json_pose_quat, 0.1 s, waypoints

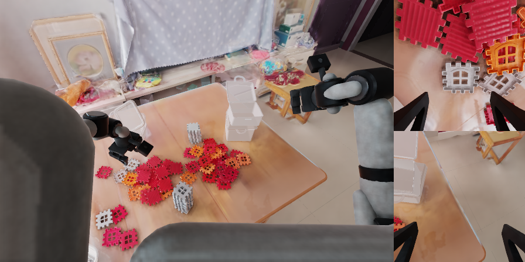R 546 -271 318, 73 -13 -68, 2 -98 21, 89. L 514 327 63, 0 0 -100, -93 37 0, 66. Base. Camera 63 61 681, 69 1 -72, 2 -100 0
{"right": {"position": [0.546, -0.271, 0.318], "rotation": [0.093, 0.914, 0.054, 0.391], "gripper": 0.089}, "left": {"position": [0.514, 0.327, 0.063], "rotation": [0.001, 0.562, -0.827, 0.000], "gripper": 0.066}, "base": [0.000, 0.000, 0.000]}

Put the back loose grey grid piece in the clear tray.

{"right": {"rotation": [0.095, 0.914, 0.053, 0.391]}, "left": {"position": [0.514, 0.328, 0.063], "rotation": [0.001, 0.561, -0.828, 0.002], "gripper": 0.068}, "base": [0.000, 0.000, 0.001]}
